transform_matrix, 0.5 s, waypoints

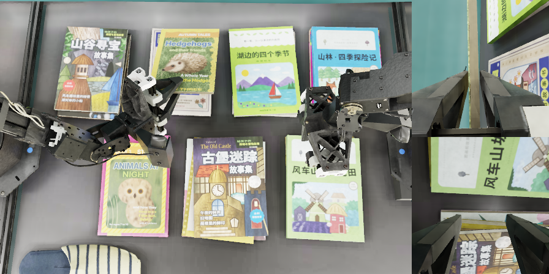R -9 -182 120, -13 2 -99, -99 -10 13, 40. L 115 73 117, 67 -69 -26, -39 -4 -92, 9. Camera -169 0 809, 25 2 -97, 2 -100 -2
right matrix: 0.097 -0.986 -0.134 -0.009 -0.995 -0.101 0.021 -0.182 -0.035 0.131 -0.991 0.120; gripper: 0.040
left matrix: -0.626 -0.391 0.674 0.115 -0.721 -0.039 -0.692 0.073 0.297 -0.919 -0.258 0.117; gripper: 0.009

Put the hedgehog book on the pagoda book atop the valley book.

right matrix: 0.081 -0.988 -0.134 -0.003 -0.996 -0.085 0.021 -0.189 -0.033 0.132 -0.991 0.117
left matrix: -0.616 -0.386 0.687 0.125 -0.740 -0.018 -0.673 0.084 0.272 -0.922 -0.274 0.090; gripper: 0.000
